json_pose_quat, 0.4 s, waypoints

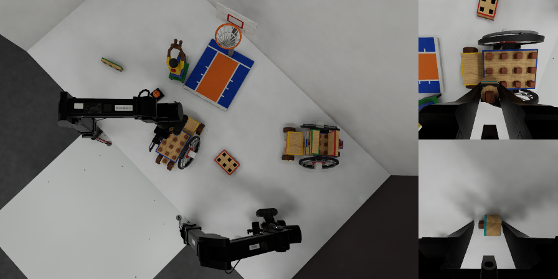R 248 -514 20, 0 0 -100, 75 -66 0, 59. L 256 37 139, 4 -25 -97, -96 -26 3, 31. Camera 244 -179 1233, 8 7 -99, 71 -70 0
{"right": {"position": [0.248, -0.514, 0.020], "rotation": [0.001, 0.912, 0.411, 0.001], "gripper": 0.059}, "left": {"position": [0.256, 0.037, 0.139], "rotation": [0.089, 0.789, -0.601, 0.095], "gripper": 0.031}}

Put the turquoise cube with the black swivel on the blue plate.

{"right": {"position": [0.249, -0.514, 0.017], "rotation": [0.004, 0.911, 0.411, 0.003]}, "left": {"rotation": [0.089, 0.788, -0.601, 0.095], "gripper": 0.000}}
